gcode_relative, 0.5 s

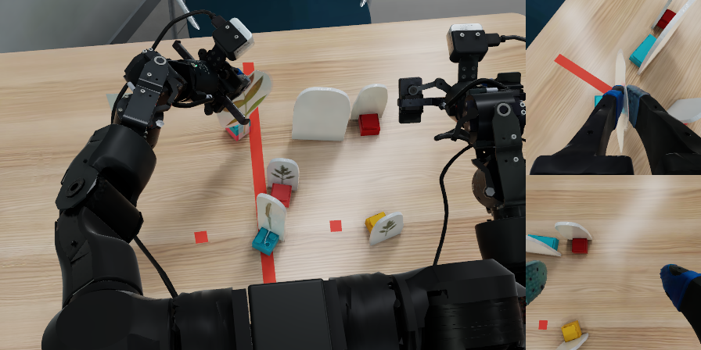R 393 -282 222, 67 -2 -74, -4 -100 -1, 92. L 466 -2 176, 38 -61 -69, -85 -53 -1, 1. Camera -154 39 1120, 44 -5 -90, -11 -99 0

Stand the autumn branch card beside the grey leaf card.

T1 G91 G1 X0.0 Y0.0 Z0.0 A0.0 B0.0 C0.0 S92.4
T2 G91 G1 X-1.3 Y0.1 Z17.8 A0.1 B-0.5 C1.8 S0.0
